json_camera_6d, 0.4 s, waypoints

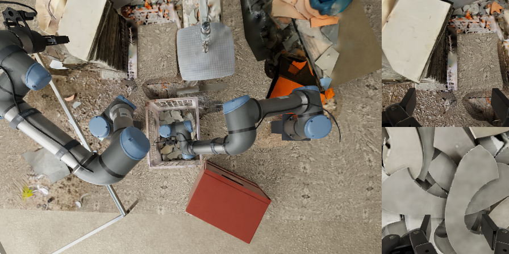R -115 22 1352, 11 0 99, -99 1 11, 62. L -558 -368 768, 6 -48 88, 100 -1 -8, 88. Camera 1437, -7 0 -100
{"right": {"position": [-0.115, 0.022, 1.352], "rotation": [0.005, 1.000, -0.005, -0.994, 0.006, 0.109], "gripper": 0.062}, "left": {"position": [-0.558, -0.368, 0.768], "rotation": [-0.048, -0.879, -0.474, 0.997, -0.013, -0.077], "gripper": 0.088}}

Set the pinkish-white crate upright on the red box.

{"right": {"position": [-0.118, 0.146, 1.186], "rotation": [0.446, 0.893, -0.055, -0.893, 0.448, 0.044], "gripper": 0.062}, "left": {"position": [-0.558, -0.368, 0.768], "rotation": [-0.048, -0.879, -0.474, 0.997, -0.013, -0.077], "gripper": 0.088}}
